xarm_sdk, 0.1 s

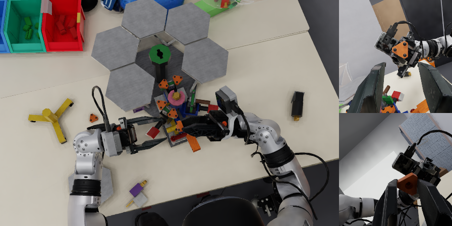R 270 -5 229, 7 91 41, 78 21 -59, 21. L 276 49 218, -9 -97 24, -93 -1 -37, 36. Camera 83 70 929, 30 -7 -95, -22 -98 0
right.set_servo_cartesian([269.6, -5.2, 229.0, -55.1, -43.7, -30.4])
right.set_gripper_position(220)
left.set_servo_cartesian([275.6, 48.5, 218.0, -57.0, -63.7, 144.4])
left.set_gripper_position(379)

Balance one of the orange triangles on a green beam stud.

right.set_servo_cartesian([269.7, -5.2, 228.9, -55.1, -43.7, -30.4])
right.set_gripper_position(0)
left.set_servo_cartesian([274.5, 47.4, 220.0, -57.1, -63.3, 144.3])
left.set_gripper_position(380)
